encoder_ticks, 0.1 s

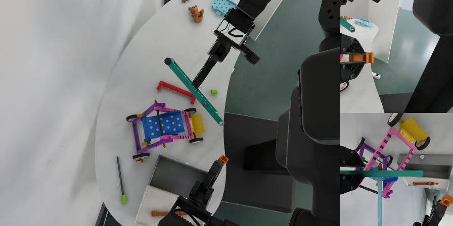R joints -51 -99 85 -136 48 -15 -11, 301 -132 235, 38 82 -42, -3 46 89, 12. L joints 49 121 20 -121 -33 -50 13, 178 120 220, -37 -75 -55, -5 60 -80, 14. Camera 329 160 963, 5 -23 -97, -98 -21 0
1470,925,3016,502,2598,1881,1924,12,2606,3428,2278,673,1669,1483,2198,14

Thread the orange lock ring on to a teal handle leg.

1442,991,2982,539,2650,1850,1894,0,2601,3404,2240,677,1740,1474,2195,0
